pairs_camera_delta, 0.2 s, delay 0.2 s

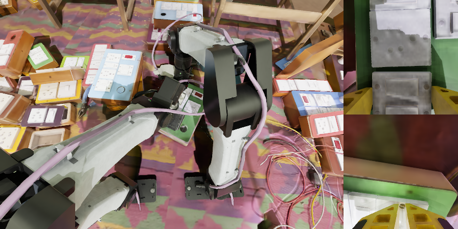R 36 -114 601, -1 42 91, 29 -87 41, 6. L -7 7 551, 16 4 99, 89 42 -16, 57. Camera 564, 2 -41 -91

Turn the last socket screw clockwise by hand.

R: position x=+0 y=+5 z=+10 rotation rx=-1.2 ry=+18.8 rz=+39.6 grip=-5 | L: position x=+0 y=+2 z=+1 rotation rx=-0.5 ry=+0.3 rz=-0.1 grip=-41
